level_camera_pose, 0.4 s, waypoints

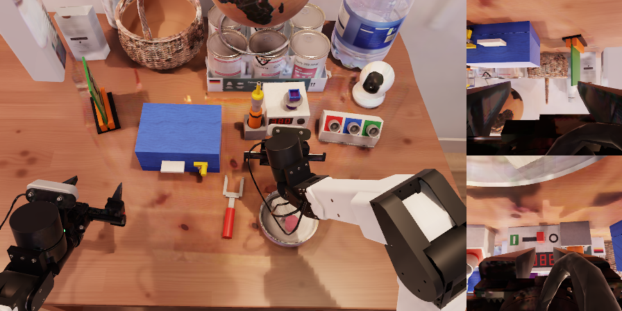R 115 723 449, 1 53 85, -100 -3 3, 25. L -250 643 299, 14 42 90, -99 -1 16, 86. Camera 778, 1 87 49, 100 -1 0
R529681362501553585400497503025 L438661325514542590401499516086

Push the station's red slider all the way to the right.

R531682362502553585400500502024 L438661325514542590401499516087
